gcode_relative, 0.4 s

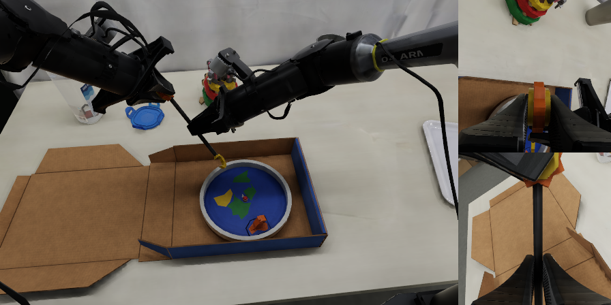R 314 69 180, 2 87 -50, 86 -27 -43, 6. L 349 122 233, 40 -54 -74, 5 -79 61, 16. Camera -49 37 548, 63 -4 -78, -9 -100 -2

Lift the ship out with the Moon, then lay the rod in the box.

T1 G91 G1 X-0.5 Y0.2 Z0.2 A0.0 B-0.6 C0.0 S21.4
T2 G91 G1 X-0.1 Y-0.9 Z0.8 A0.0 B0.0 C0.0 S0.0
